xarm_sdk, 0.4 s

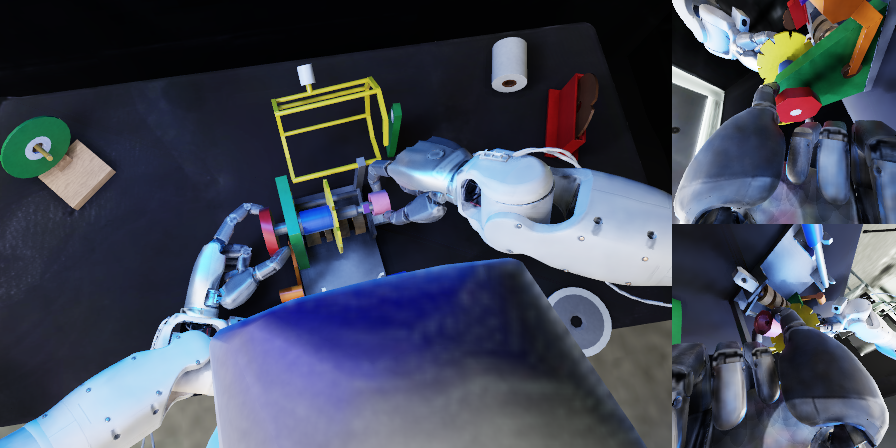R 380 -67 124, -7 34 -94, -98 -20 0, 31, tips -48 -74 201, -46 -117 202, -26 -75 100, -5 -78 94, 13 -85 83. L 351 112 114, 39 -91 -13, 88 41 -24, 69, tips -52 59 199, -54 142 200, -25 76 99, -4 78 94, 15 84 84. Camera 175 37 814, 25 -3 -97, -13 -99 0
right.set_servo_cartesian([380.4, -67.0, 123.7, 179.9, 20.1, -78.4])
right.set_gripper_position(273)
right.move_thumb(-48.0, -74.4, 201.3)
right.move_index(-46.3, -116.6, 201.6)
right.move_middle(-25.7, -75.4, 100.1)
right.move_ring(-4.7, -78.0, 93.7)
right.move_little(13.4, -84.8, 83.3)
left.set_servo_cartesian([350.7, 112.2, 113.6, -119.1, 74.0, 175.2])
left.set_gripper_position(608)
left.move_thumb(-52.3, 58.7, 199.1)
left.move_index(-54.0, 141.9, 199.8)
left.move_middle(-24.6, 76.4, 99.2)
left.move_ring(-4.3, 78.5, 94.1)
left.move_little(14.8, 84.1, 84.0)

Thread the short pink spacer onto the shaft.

right.set_servo_cartesian([375.7, -40.1, 123.5, 179.7, 20.2, -78.3])
right.set_gripper_position(0)
right.move_thumb(-48.0, -74.3, 201.3)
right.move_index(-46.2, -116.6, 201.6)
left.set_servo_cartesian([350.7, 112.2, 113.7, -119.3, 74.0, 174.8])
left.set_gripper_position(513)
left.move_index(-53.9, 141.7, 199.8)
